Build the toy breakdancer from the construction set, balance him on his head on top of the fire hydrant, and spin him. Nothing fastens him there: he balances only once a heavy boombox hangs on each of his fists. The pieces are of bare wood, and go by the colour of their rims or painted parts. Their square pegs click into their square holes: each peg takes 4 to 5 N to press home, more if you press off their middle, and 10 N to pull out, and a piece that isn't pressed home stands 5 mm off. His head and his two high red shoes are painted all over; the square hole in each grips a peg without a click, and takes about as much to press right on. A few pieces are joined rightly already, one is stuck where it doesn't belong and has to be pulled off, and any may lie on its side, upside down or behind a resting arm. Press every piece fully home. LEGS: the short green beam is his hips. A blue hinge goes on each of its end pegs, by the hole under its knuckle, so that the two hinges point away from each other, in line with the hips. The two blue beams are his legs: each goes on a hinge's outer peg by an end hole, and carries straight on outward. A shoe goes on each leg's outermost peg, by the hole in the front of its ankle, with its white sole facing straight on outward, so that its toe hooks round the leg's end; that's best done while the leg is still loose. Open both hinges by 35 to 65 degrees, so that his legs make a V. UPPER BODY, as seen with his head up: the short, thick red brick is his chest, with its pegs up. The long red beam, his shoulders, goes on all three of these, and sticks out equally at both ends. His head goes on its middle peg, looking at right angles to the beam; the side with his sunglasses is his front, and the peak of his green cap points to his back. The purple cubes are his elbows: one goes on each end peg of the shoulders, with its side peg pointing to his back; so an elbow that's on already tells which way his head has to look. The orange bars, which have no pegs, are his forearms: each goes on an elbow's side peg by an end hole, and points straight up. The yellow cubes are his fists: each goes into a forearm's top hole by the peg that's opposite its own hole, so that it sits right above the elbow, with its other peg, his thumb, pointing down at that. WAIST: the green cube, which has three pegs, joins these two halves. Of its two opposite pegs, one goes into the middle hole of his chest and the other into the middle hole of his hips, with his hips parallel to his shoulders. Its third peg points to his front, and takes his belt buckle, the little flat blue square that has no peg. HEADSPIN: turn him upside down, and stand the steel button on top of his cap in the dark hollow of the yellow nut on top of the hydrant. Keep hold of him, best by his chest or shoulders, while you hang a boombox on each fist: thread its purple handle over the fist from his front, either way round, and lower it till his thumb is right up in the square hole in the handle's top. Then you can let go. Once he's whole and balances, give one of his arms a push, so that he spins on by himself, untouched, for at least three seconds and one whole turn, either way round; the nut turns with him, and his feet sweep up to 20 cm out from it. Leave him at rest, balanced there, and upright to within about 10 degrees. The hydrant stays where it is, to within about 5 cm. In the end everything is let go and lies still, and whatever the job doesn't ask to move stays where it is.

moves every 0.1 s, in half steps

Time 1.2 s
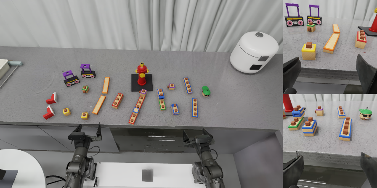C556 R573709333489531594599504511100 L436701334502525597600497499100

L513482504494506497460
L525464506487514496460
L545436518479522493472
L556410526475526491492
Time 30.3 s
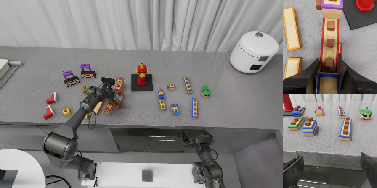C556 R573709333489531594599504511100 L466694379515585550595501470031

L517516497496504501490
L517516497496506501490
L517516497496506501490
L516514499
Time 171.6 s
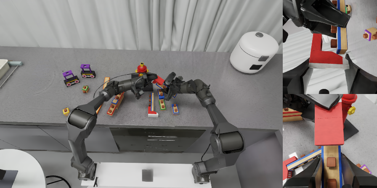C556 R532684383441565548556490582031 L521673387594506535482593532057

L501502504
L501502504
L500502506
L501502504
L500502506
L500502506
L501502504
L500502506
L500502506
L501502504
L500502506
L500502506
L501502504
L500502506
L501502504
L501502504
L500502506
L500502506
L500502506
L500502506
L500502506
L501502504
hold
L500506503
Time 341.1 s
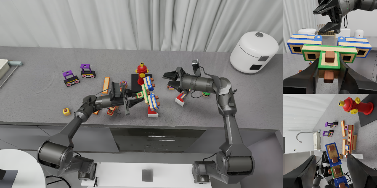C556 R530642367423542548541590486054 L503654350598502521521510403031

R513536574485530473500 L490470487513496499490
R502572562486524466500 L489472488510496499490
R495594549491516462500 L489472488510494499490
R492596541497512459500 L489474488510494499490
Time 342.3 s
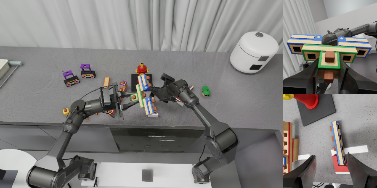C556 R521690371470589536590539479054 L497636336597491521523532408031

R487536527533486460500 L489482497507490499490
R485528528535482461500 L489484500507490499490
R485516528536484468500 L491488506504490499490
R487506529536484471500 L491492511504490499490
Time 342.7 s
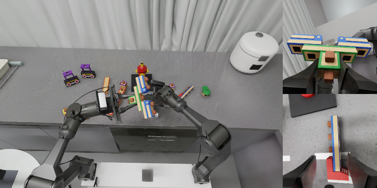C556 R518700369485591539598520491054 L496631330597488521524539411031

R490494530533486479500 L493496518500490500490
R491486531531486484500 L494500523499488499490
R494480531530488488500 L495504527497488500490
R497476531528490492500 L497506531494488500490
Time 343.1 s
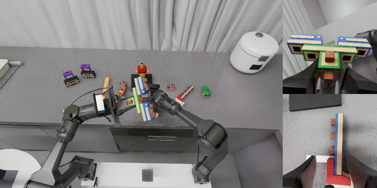C556 R516704369490590543599512499054 L495629327597486520524543413031

R499472531526492495500 L498510535492488500490
R501470533526494498500 L498512538492488500490
R502468531526496498500 L498514541492488500490
R504466533524496499500 L499514542492488500490
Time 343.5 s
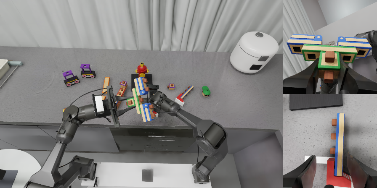C556 R516704369491589544599510500054 L495628326597486520524544413031

R504466533524496499500 L498516544490488501490
R504466533523496500500 L498516544490488501490
R502466531521496499500 L498514544490488501490
R502466531521496499500 L499514542490490501490
R502466531521496499500 L499514542492490500490
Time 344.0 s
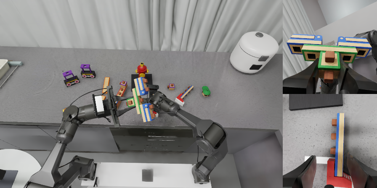C556 R515705369491589544599510500054 L495628326597486519524544413031

R504464530523496500500 L499514542492490500490
R504462530523496500500 L499516545490488501490
R502462531523496500500 L499516545489488500490
R502462531523496500500 L498516547489488500490
R504462530523496500500 L498516547489488500490
R504462530523496500500 L498514547489488500490
R504462533523496500500 L499514545489488500490
R502462531523496500500 L499516545489488500490
R504462530523496500500 L498516547490488501490
R504462530523496500500 L498514547490486501490
R502462531523496500500 L498514547489488500490
R502462531523496500500 L499514545490488498490
R502462531523496500500 L498514547492488500490
R504462530523496500500 L498514547490488501490
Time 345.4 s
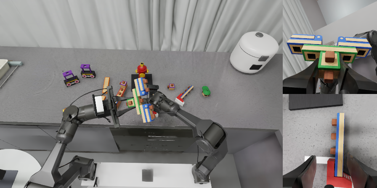C556 R515705369491589544599510500054 L495628325597486519523544413031

R504462530523496500500 L498514547489488500490
R504466527521496499500 L499514545489488500490
R505468526518496499500 L499516545489488500490
R505468523518496499500 L498516547489488500490
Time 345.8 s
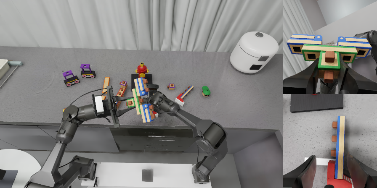C556 R515704370491588546599510501054 L495628325597486519523545414031

R505468523518496499500 L498516547489488500490
R505468523518498499500 L498516547489488500490
R505468523518498499500 L499516545489488500490
R505468523518496499500 L499516545489488500490
R505468523517496500500 L499514542492488500490
R505468523517496500500 L499514542492488500490
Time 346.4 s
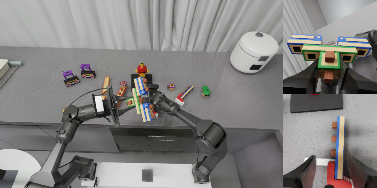C556 R515704370491588546599510500054 L495628326597486520524544414031

R504468521517496500500 L499514542489490500490
R504468521517496500500 L499514540489490500490
R504468521517496500500 L499514540490490498490
R504474518516496499500 L499514540492490500490
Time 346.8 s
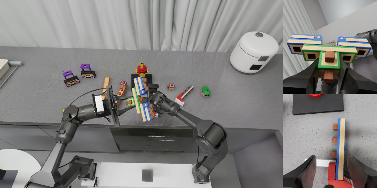C556 R515703371490588547599511501054 L495628326597486521525544414031

R505478517514498497500 L501514538492490500490
R505478517513498499500 L501514538489490500490
R505478514513498499500 L499514540489490500490
R505478514511498497500 L499514537490492498490
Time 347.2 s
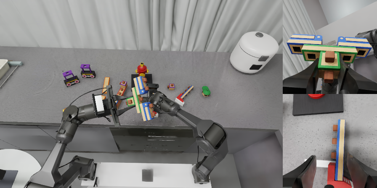C556 R515703371490587548599510501054 L495628327597486521525544414031

R504478513511498497500 L501514535492492500490
R505478514513498499500 L501514535492492500490
R507478516513498499500 L501514535489492500490
R507480516511498497500 L501514535489492500490
R505480514510498499500 L501514535492492500490
R505478514511498500500 L501514535492492500490
R505478514513498499500 L501514535492492500490
R504480513511498500500 L501514535490492498490
R504480513510498499500 L501514535490492498490
R504480516511498497500 L501514535489492500490
R503478514513498499500 L501516535489492500490
R503478514511498500500 L501516535489492500490
R505480514510498499500 L501516535492492500490
R505480514511498497500 L501516535492492500490
R503480514511498500500 L501514535492492500490
R504480516511498500500 L501514535489492500490
R504478516511500500500 L501516535489492500490
R503476514511500500500 L501514535489492500490
R503476514511500500500 L501514535492492500490
R503476514511498500500 L501516535492492500490
R503476514511498500500 L501516535492492500490
R504476516511498500500 L501514535489492500490
R503476514511500500500 L501516535489492500490
R503476514511498500500 L501514535489492500490
R503476514511498500500 L501516535492492500490
R503476514511498500500 L501516535492492500490
R503476514511498500500 L501516535490492501490
R503476514511498500500 L501514535489492500490
R503476514511498500500 L501514535489492500490
R503476514511498500500 L501516535492492500490
R503476514511498500500 L501516535492492500490
R501480513511500500500 L501516535490492501490
R501484510508500500500 L501516535489492500490
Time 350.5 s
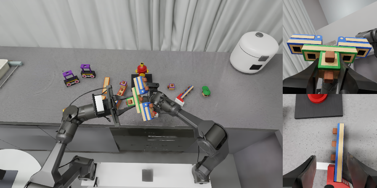C556 R516701372490585551599510502054 L495628327597486521525545414031

R500492506 L501514535489492500490
R499494504 L501514535492492500490
R499496504 L501516535492492500490
R501496504 L501516535490492501490
R501496504 L501516535489492500490
R500496503 L501514535489492500490
R500496503 L501514535492492500490
R500496503 L501516535492492500490
R500496503 L501516535490492501490
R500496503 L501514535489492500490
R500496503 L501514535489492500490
R500496503 L501516535492492500490
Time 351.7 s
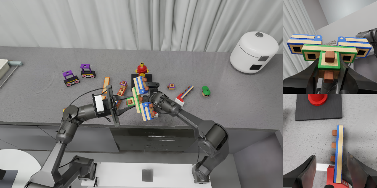C556 R516700373490585552599510502054 L495628327597486521525545414031

L501516535492492500490
L501516535489492500490
L499514537489492500490
L499514537489492500490
L499514537490492498490
L499514537490492498490
L499514537489492500490
L499514537489492500490
L499514537489492500490
L499514537489492500490
L499514537489492500490
L501514535489492500490
L501514535489492500490
L499514537489492500490
L499514537489492500490
L499514537489492500490
L499514537489492500490
L499514537489492500490
L498512530492494500490
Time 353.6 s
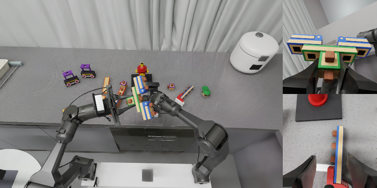C556 R516700373490585552599510502054 L495629328596486523526543414031

L498508521493494498490
L500504511
L500504508
hold
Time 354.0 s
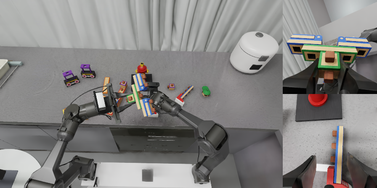C556 R516700373490585552599510502054 L495630331596487525529541413031

hold
hold
hold
hold
hold
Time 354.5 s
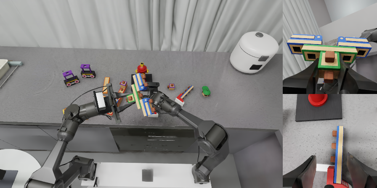C556 R516700373490585552599510502054 L495630331596487526529540413031

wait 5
R504516510497502497500
R508532520494504494500
R511546526492506491500
R516556529490508490500
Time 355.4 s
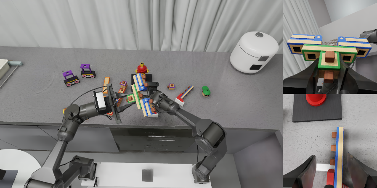C556 R516703375492586551600509501054 L495630331596487526529540413031

R517544523493508493500
R514538520494506494500
R510532519494506494500
R508532517493504496500
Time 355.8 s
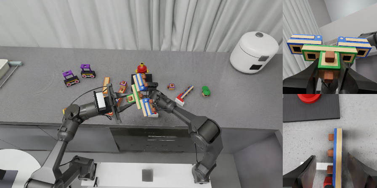C556 R517709378496587549600506499054 L495630331596487526529540413031

R508524511494504497500
R511522509496504496500
R508522509494504497500
R507522510494504497500
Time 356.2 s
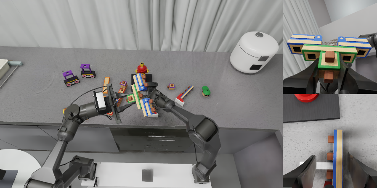C556 R517711379497588548600505498054 L495630331596487526529540413031

R510524510494504497500
R508524509494504497500
R508520506494504497500
R508514503
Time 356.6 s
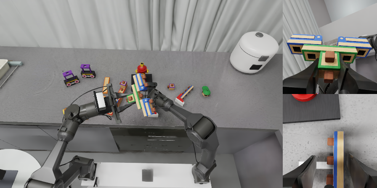C556 R517713381498588547600504497054 L495630331596487526529540413031

R510510502
R510508499
R510510499
R510510499
R510510499
R510510499
R510510499
R510508499
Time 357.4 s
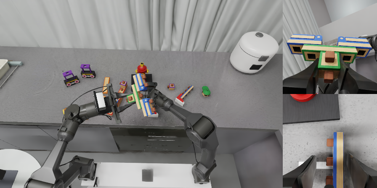C556 R517714381499588547600504496054 L495630331596487526529540413031

R507506499
R504504496
R504504496
R504504496
R504504496
R504504496
R504504496
R503502497
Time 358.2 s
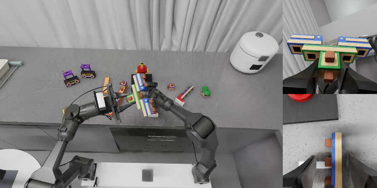C556 R518714381499589546600504496054 L495630331596487526529540413031

R503502497
hold
hold
hold
